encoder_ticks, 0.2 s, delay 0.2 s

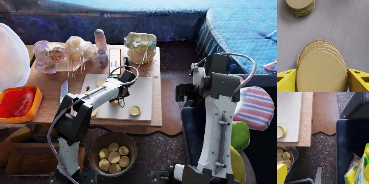R joints -13 77 97 -84 -5 -11, 272 -276 326, 45 -2 -89, -1 -100 2, 94. L joints -31 117 87 -40 -24 -53, 429 53 90, 48 20 -86, 43 -90 3, 58. Camera -85 -40 880, 56 -3 -83, -1 -100 3
1902,2920,3154,1092,1996,1921,94,1695,3384,3036,1593,1772,1445,58

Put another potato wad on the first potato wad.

1902,2920,3154,1092,1996,1921,94,1707,3417,3036,1602,1776,1454,51
